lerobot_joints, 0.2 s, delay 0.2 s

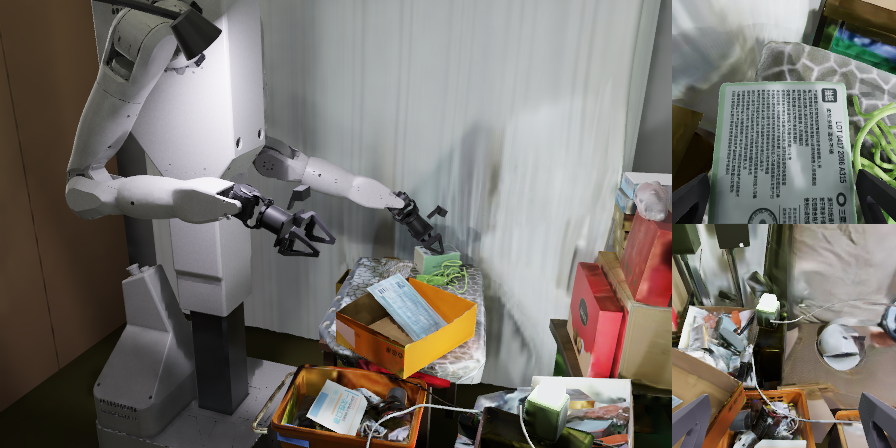R joints 32 -3 -3 126 -3 -25 0, 441 -253 358, 93 -2 -36, -2 -100 2, 89. L joints -1 16 7 -71 35 29 -23, 547 496 85, 53 35 -77, 55 -83 0, 89. Torso joints -237. Base. Camera 914 -1439 875, -33 88 -34, 94 35 0
{"right_j1.pos": 31.7, "right_j2.pos": -3.3, "right_j3.pos": -3.1, "right_j4.pos": 125.9, "right_j5.pos": -3.3, "right_j6.pos": -25.4, "right_j7.pos": -0.3, "right_grip.pos": 99, "left_j1.pos": -1.3, "left_j2.pos": 15.7, "left_j3.pos": 7.1, "left_j4.pos": -71.0, "left_j5.pos": 35.4, "left_j6.pos": 29.3, "left_j7.pos": -23.1, "left_grip.pos": 99, "t1.pos": -237.0, "forward.pos": 0.0, "left.pos": 0.0, "turn_left.pos": 0.0}

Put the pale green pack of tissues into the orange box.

{"right_j1.pos": 31.7, "right_j2.pos": -3.3, "right_j3.pos": -3.1, "right_j4.pos": 125.9, "right_j5.pos": -3.3, "right_j6.pos": -25.4, "right_j7.pos": -0.3, "right_grip.pos": 99, "left_j1.pos": -0.6, "left_j2.pos": 15.7, "left_j3.pos": 6.6, "left_j4.pos": -68.7, "left_j5.pos": 35.0, "left_j6.pos": 27.7, "left_j7.pos": -22.3, "left_grip.pos": 100, "t1.pos": -237.0, "forward.pos": -0.2, "left.pos": 0.3, "turn_left.pos": 0.0}
